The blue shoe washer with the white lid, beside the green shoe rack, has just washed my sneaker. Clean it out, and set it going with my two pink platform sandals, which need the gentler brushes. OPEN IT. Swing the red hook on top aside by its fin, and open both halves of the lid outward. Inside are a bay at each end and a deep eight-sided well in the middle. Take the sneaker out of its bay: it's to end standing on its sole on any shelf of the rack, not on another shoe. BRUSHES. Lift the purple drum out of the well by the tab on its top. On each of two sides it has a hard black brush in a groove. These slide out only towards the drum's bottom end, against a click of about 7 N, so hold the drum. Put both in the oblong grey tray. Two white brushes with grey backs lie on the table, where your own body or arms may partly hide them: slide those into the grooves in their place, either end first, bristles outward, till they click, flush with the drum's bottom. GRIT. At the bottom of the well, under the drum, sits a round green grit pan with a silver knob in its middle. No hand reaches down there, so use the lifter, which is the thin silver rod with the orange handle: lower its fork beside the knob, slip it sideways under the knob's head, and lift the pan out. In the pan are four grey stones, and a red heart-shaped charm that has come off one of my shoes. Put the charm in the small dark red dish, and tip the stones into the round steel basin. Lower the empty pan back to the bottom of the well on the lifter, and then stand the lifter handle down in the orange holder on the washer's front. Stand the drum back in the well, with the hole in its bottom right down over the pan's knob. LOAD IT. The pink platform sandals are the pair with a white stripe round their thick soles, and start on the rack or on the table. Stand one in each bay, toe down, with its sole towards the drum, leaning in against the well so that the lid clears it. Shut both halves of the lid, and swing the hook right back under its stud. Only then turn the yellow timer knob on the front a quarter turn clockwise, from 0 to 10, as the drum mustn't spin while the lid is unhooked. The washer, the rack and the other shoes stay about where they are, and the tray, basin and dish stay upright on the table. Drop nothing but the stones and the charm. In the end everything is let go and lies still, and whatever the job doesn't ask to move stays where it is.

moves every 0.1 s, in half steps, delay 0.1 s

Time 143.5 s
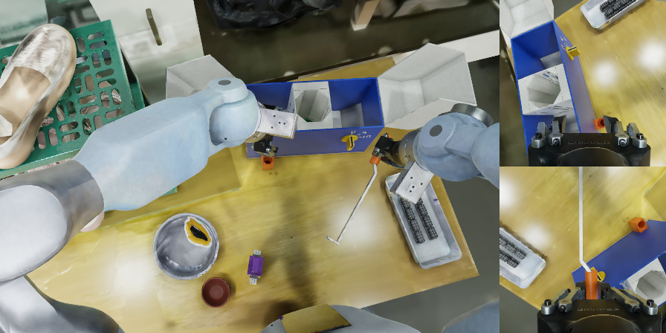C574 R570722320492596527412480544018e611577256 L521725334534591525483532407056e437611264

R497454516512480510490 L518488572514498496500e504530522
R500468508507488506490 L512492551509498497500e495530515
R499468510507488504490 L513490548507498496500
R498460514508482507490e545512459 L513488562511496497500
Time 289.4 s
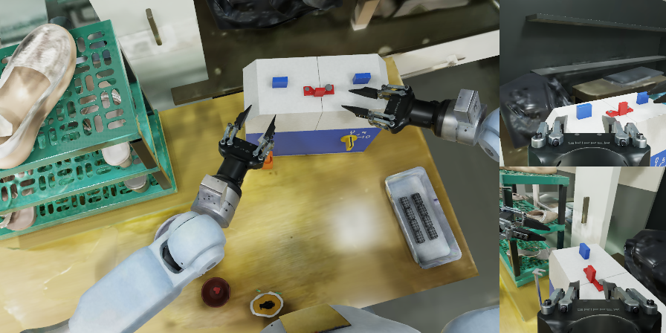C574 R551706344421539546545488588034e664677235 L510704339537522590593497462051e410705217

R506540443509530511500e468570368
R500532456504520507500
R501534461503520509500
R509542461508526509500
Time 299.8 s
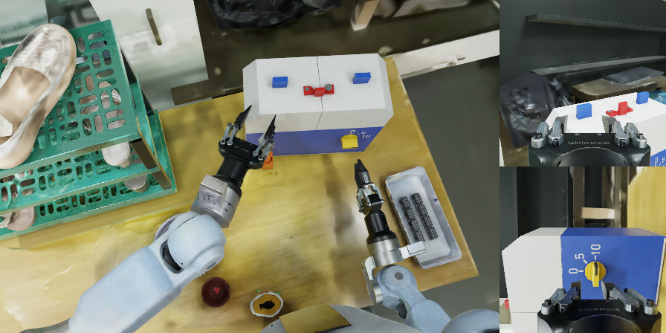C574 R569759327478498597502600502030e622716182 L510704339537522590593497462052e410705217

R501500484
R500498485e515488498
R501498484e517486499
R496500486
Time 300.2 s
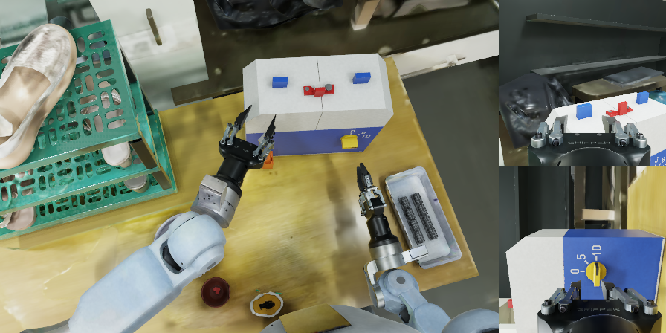C574 R570758325478498597502600502030e623715181 L510704339537522590593497462052e410705217

R497504491
R497502495
R497502495
R495504494
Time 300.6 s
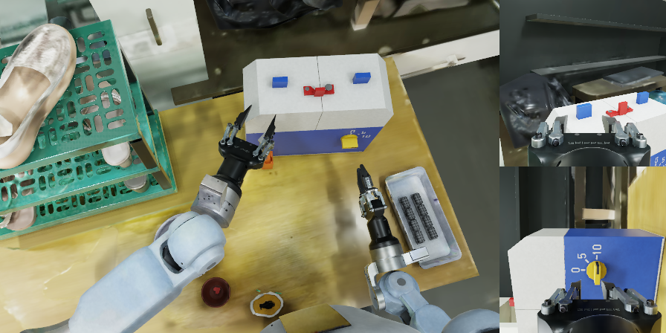C574 R570758325478498597502600502030e624714181 L510704339537522590593497462052e410705217

R495504494
R497504495
R497504495
R497502495
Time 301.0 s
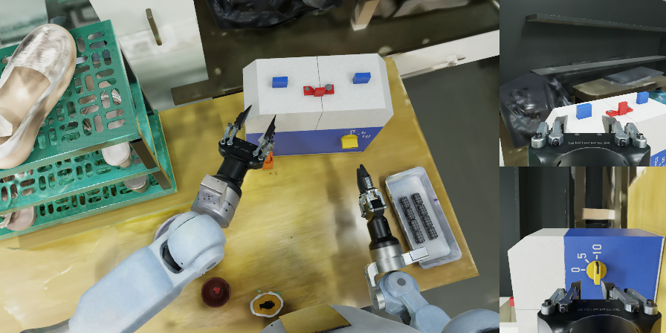C574 R570758325478498597502600502030e624714181 L510704339537522590593497462052e410705217

R497502495
R497504495
R497504495
R497504495
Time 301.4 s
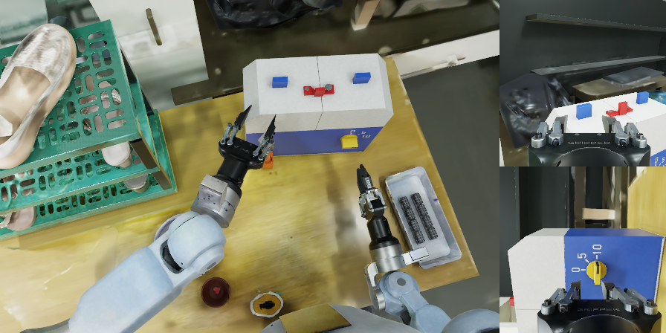C574 R570758325478498597502600502030e624714181 L510704339537522590593497462052e410705217

R497502495
R497502495
R497502495
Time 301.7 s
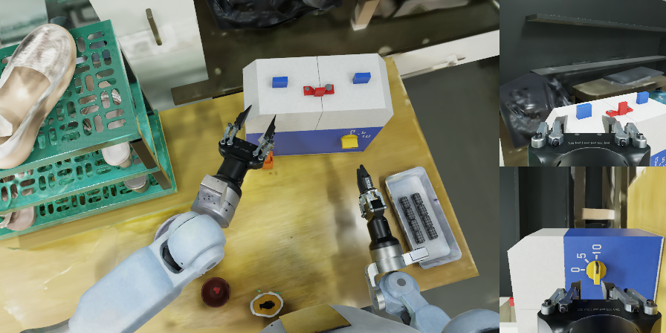C574 R570758324478498597502600502030e624714181 L510704339537522590593497462052e410705217

R497502497
R497502497
R497502497
R497502497
R497502497
done
